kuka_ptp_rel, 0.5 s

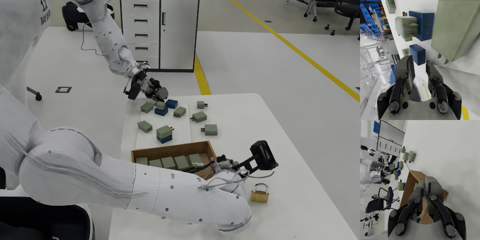R joints -34 -78 75 -32 -19 -39 62, 543 -86 72, 28 88 -39, 38 -48 -79, 0. L joints 11 -27 43 -74 93 40 15, 392 375 31, 68 -51 -52, -47 23 -85, 28. Camera 344 -656 612, 10 83 -55, 99 -12 0

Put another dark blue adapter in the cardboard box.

L: PTP_REL {A1 -4.41, A2 8.61, A3 -3.80, A4 -11.89, A5 4.86, A6 -10.18, A7 -5.75}
L: GRIP(28.1)
